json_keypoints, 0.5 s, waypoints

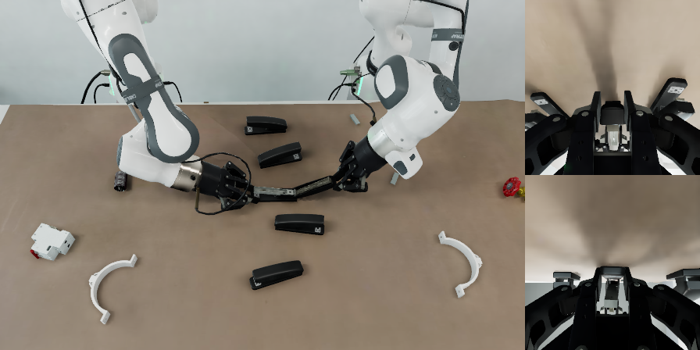R 477 -24 15, 1 85 -53, -100 1 0, 29. L 482 178 73, -4 -42 -91, 100 -3 -3, 26. Camera 1038 -34 891, -58 3 -81, 3 100 2
{"right": {"points": [475.8, -125.9, 78.9, 501.7, -24.7, 15.0, 452.5, -24.0, 15.1]}, "left": {"points": [487.4, 227.9, 181.8, 505.4, 176.9, 72.2, 459.0, 178.2, 73.8]}}

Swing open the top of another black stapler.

{"right": {"points": [475.8, -125.9, 78.9, 487.1, -24.5, 15.0, 467.1, -24.2, 15.0]}, "left": {"points": [483.8, 234.9, 156.0, 492.2, 185.5, 46.5, 472.2, 185.9, 46.6]}}
